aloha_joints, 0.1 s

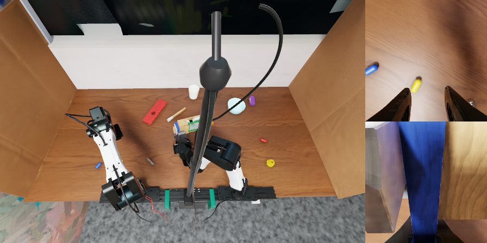R joints 60 114 34 57 40 15, 310 51 66, 91 28 -30, 29 -96 -2, 12. L joints 26 69 69 -67 1 -1, 240 371 217, 36 18 -92, 46 -89 0, 28. Camera -184 42 995, 55 -2 -84, -2 -100 1
[0.455, 1.210, 1.203, -1.162, 0.012, -0.010, 0.31, 1.052, 1.994, 0.599, 1.000, 0.691, 0.268, 0.13]

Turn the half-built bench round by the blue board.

[0.455, 1.210, 1.203, -1.162, 0.012, -0.010, 0.31, 1.052, 1.991, 0.615, 0.988, 0.702, 0.276, 0.00]
